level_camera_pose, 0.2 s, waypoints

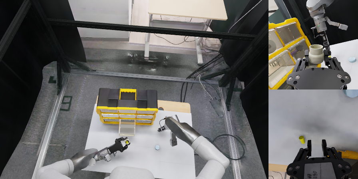R 238 1293 375, -14 99 8, -93 -10 -34, 24. L -24 1173 261, 87 -31 38, 49 43 -76, 33. Camera 1346, 2 87 49, 100 -2 0
R560823344486599508407490466024 L494793315587469538549543424033

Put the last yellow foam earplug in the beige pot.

R563824346489599511407494463024 L494793315587469538549543424000
